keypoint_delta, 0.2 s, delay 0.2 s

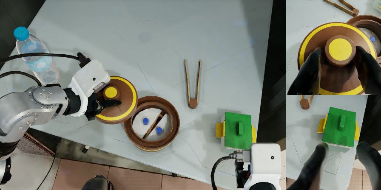R 233 566 124, 12 62 78, 99 -14 -4, 34. L -73 511 249, 60 68 42, 56 2 -83, 36. Camera 681, 0 90 44, 100 0 0

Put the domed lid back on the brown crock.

R500500500496501500505499500 L506510481493498505538500448
